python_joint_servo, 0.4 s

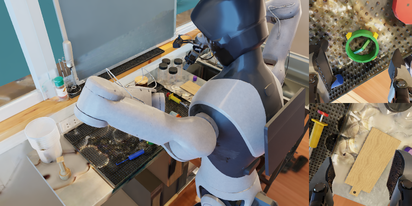R joints 88 -51 -84 -116 44 0 39, 421 -282 178, 38 18 -91, 42 -91 0, 69. L joints 132 50 -131 -136 -33 31 -34, 280 130 45, 17 -14 -98, -66 -76 0, 71. Camera -282 681 903, 54 -55 -64, -71 -70 0
right.servo_j([1.543, -0.898, -1.465, -2.026, 0.766, -0.004, 0.688])
right.gripper.move(0.069)
left.servo_j([2.303, 0.876, -2.292, -2.378, -0.584, 0.539, -0.585])
left.gripper.move(0.071)

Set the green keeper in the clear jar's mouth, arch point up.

right.gripper.move(0.070)
left.servo_j([2.349, 0.899, -2.285, -2.361, -0.575, 0.548, -0.556])
left.gripper.move(0.017)
